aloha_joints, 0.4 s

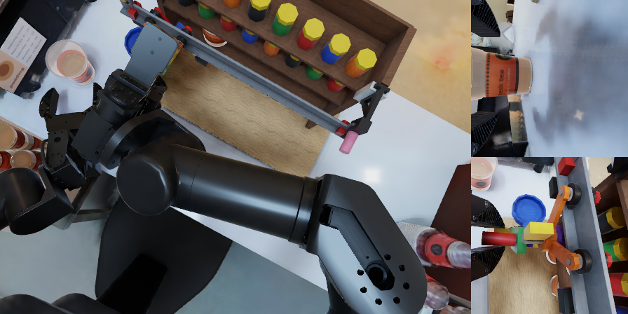R joints -98 -10 102 -113 -152 -25 -72, 430 152 245, 50 22 -84, -1 -97 -26, 23. L joints 29 30 -12 -126 -140 -6 -64, 359 356 62, 71 54 -45, -61 79 0, 92. Camera 303 -47 840, 12 -4 -99, 47 -88 9
[0.514, 0.526, -0.211, -2.199, -2.436, -0.108, -1.112, 0.88, -1.716, -0.177, 1.784, -1.967, -2.655, -0.440, -1.257, 0.22]

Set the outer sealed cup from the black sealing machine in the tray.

[0.433, 0.528, -0.177, -2.103, -2.390, -0.122, -1.053, 0.88, -1.715, -0.158, 1.781, -1.945, -2.662, -0.436, -1.256, 0.21]
